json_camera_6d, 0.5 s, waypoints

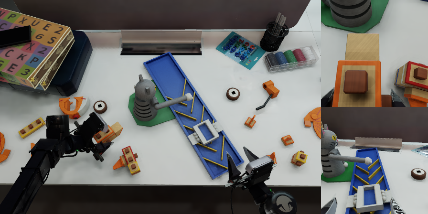R 229 139 796, -38 -79 48, 92 -30 24, 53. L -185 103 903, 61 -5 79, 62 66 -43, 54. Camera 938, -2 -47 -88
{"right": {"position": [0.229, 0.139, 0.796], "rotation": [0.044, -0.540, -0.841, 0.923, -0.300, 0.241], "gripper": 0.053}, "left": {"position": [-0.185, 0.103, 0.903], "rotation": [0.500, -0.753, -0.428, 0.619, 0.656, -0.432], "gripper": 0.054}}

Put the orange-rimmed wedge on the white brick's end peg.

{"right": {"position": [0.095, 0.128, 0.802], "rotation": [0.053, -0.551, -0.833, 0.546, -0.683, 0.486], "gripper": 0.053}, "left": {"position": [-0.107, 0.111, 0.863], "rotation": [0.576, -0.487, -0.656, 0.031, 0.816, -0.577], "gripper": 0.012}}
